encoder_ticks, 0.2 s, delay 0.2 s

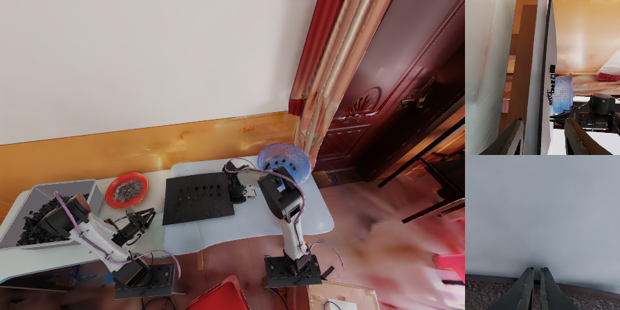R joints 32 119 73 -42 -7 111, 306 -77 65, -3 12 -99, -98 -19 0, 5. L joints 46 129 22 37 83 -20, 264 324 74, 74 -66 -12, 8 -9 99, 31. Camera -91 -40 944, 62 -4 -79, -6 -100 0
2410,3405,2882,1572,1970,3312,5,2567,3512,2302,2470,2992,1823,31

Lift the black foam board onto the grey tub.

2438,3418,2900,1570,1958,3335,5,2567,3511,2302,2470,2992,1823,32
